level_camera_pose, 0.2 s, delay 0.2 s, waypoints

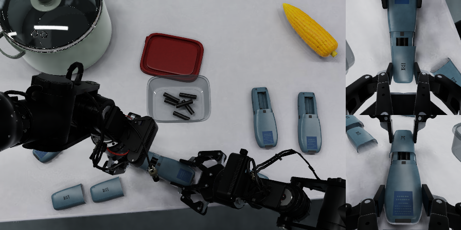R 11 858 135, -76 57 31, 38 0 93, 52. L -95 849 178, 19 98 -8, -39 0 -92, 41. Camera 877, -1 95 31, 100 1 0
R503714284424557531538500593052 L476712295519598492461500408041

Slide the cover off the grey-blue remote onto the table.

R504715284425557532540500592012 L465708293520598494470500405000
